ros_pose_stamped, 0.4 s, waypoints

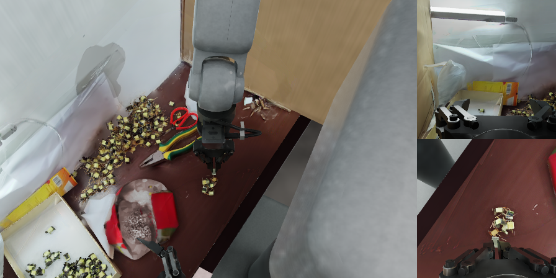R 257 -97 40, -8 12 -99, 88 48 -2, 8. L 292 191 218, 94 -15 -31, -16 -99 -2, 89. Camera 122 195 842, 21 -40 -89, -89 -46 0
right_pose: {position: {x: 0.2565, y: -0.0967, z: 0.0401}, orientation: {x: -0.511, y: -0.857, z: -0.030, w: 0.066}}
right_gripper: {position: 0.0082}
left_pose: {position: {x: 0.2925, y: 0.1914, z: 0.2180}, orientation: {x: 0.805, y: -0.069, z: 0.588, w: 0.040}}
left_gripper: {position: 0.0894}

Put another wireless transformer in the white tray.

right_pose: {position: {x: 0.2873, y: -0.0502, z: 0.0726}, orientation: {x: -0.513, y: -0.855, z: -0.034, w: 0.065}}
right_gripper: {position: 0.0004}
left_pose: {position: {x: 0.2920, y: 0.1915, z: 0.2177}, orientation: {x: 0.805, y: -0.069, z: 0.588, w: 0.040}}
